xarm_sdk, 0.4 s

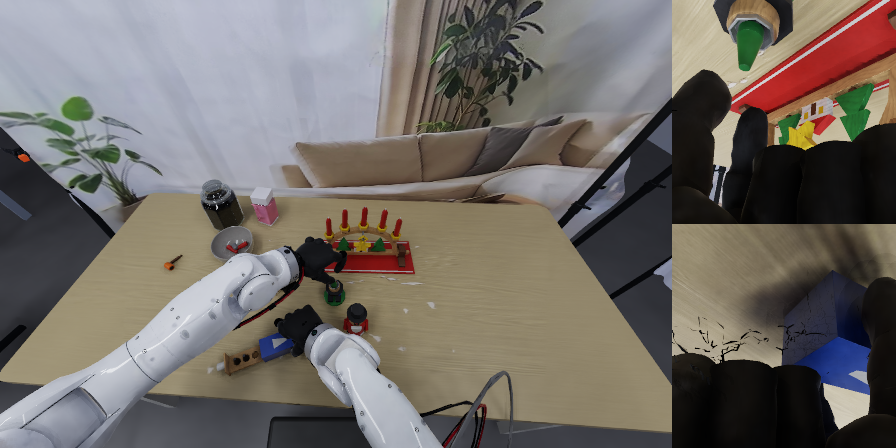R 320 99 19, -16 47 -86, -94 -35 -1, 43, tips 2 -118 208, 14 -167 199, -4 -128 129, 4 -129 100, 23 -132 101. L 445 -8 122, -24 -53 -81, 92 -40 -1, 16, tips -9 149 191, 0 163 182, -21 138 96, -6 135 87, 11 128 81. Camera 90 -17 708, 67 1 -74, 1 -100 -1
right.set_servo_cartesian([320.3, 98.7, 18.8, -179.3, 30.2, -69.4])
right.set_gripper_position(380)
right.move_thumb(2.2, -118.3, 208.2)
right.move_index(14.4, -167.3, 198.8)
right.move_middle(-4.1, -128.1, 128.6)
right.move_ring(4.4, -128.7, 100.2)
right.move_little(23.4, -131.6, 101.1)
left.set_servo_cartesian([445.2, -7.9, 122.4, -179.1, 35.5, 67.1])
left.set_gripper_position(144)
left.move_thumb(-8.7, 149.0, 190.8)
left.move_index(-0.2, 162.8, 182.0)
left.move_middle(-20.6, 138.4, 96.0)
left.move_ring(-5.9, 134.9, 86.8)
left.move_little(10.5, 127.7, 80.8)

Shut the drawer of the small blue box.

right.set_servo_cartesian([318.3, 99.9, 17.8, -179.5, 30.2, -69.2])
right.set_gripper_position(245)
right.move_thumb(1.8, -118.5, 208.3)
right.move_index(14.2, -167.7, 199.0)
left.set_servo_cartesian([453.8, 52.1, 153.8, -180.6, 37.7, 75.1])
left.set_gripper_position(179)
left.move_thumb(-8.5, 149.1, 190.7)
left.move_index(0.1, 162.0, 181.4)
left.move_little(10.4, 127.8, 80.7)
